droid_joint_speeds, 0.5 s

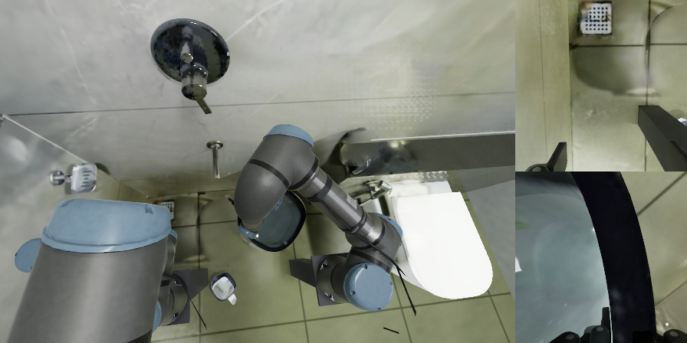R joints -37 -153 -119 -2 90 -88, 372 -26 306, -4 -5 -100, 64 77 -7, 15. L joints -7 -75 -161 -34 90 83, 157 494 600, 0 0 -100, 1 -100 0, 87. Camera 121 26 1457, 34 -9 -94, -9 -99 6

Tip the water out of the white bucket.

[-0.02, 0.10, -0.18, 0.24, -0.02, 0.17, 1.00, 0.00, 0.00, 0.00, 0.00, 0.00, 0.00, 0.00]
